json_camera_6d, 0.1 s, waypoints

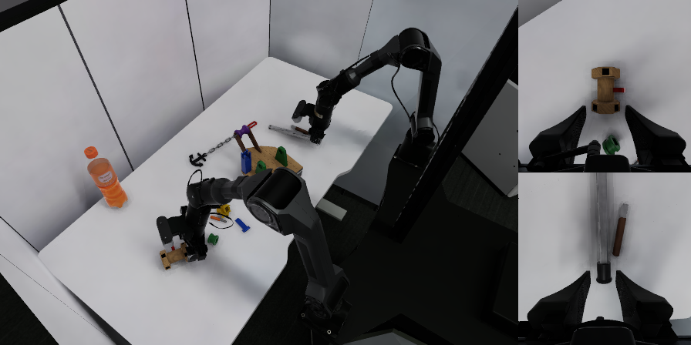R 202 -131 1248, -1 47 88, 42 -80 43, 40. L -196 204 976, -30 70 65, -41 -71 58, 66. Camera 937, 0 -62 -78
{"right": {"position": [0.202, -0.131, 1.248], "rotation": [-0.909, -0.369, 0.191, 0.416, -0.799, 0.434], "gripper": 0.040}, "left": {"position": [-0.196, 0.204, 0.976], "rotation": [-0.862, 0.094, -0.498, -0.409, -0.708, 0.576], "gripper": 0.066}}

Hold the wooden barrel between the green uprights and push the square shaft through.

{"right": {"position": [0.202, -0.122, 1.268], "rotation": [-0.919, -0.348, 0.186, 0.395, -0.813, 0.428], "gripper": 0.040}, "left": {"position": [-0.205, 0.218, 0.988], "rotation": [-0.862, 0.083, -0.500, -0.398, -0.721, 0.568], "gripper": 0.066}}
